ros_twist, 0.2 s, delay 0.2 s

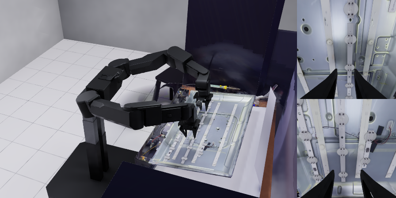R 662 -144 155, 16 -1 -99, 98 -7 16, 45. L 681 117 156, 14 -2 -99, -99 8 -14, 29. Base. Camera 881 -1444 1279, -27 78 -56, 94 33 0

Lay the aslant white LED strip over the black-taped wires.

right_twist: {linear: {x: -0.001, y: 0.002, z: -0.001}, angular: {x: 0.00, y: 0.00, z: 0.00}}
right_gripper: {position: 0.046}
left_twist: {linear: {x: 0.002, y: 0.000, z: 0.010}, angular: {x: 0.00, y: -0.02, z: 0.00}}
left_gripper: {position: 0.030}
cmd_vel: {linear: {x: 0.000, y: 0.000}, angular: {z: 0.00}}
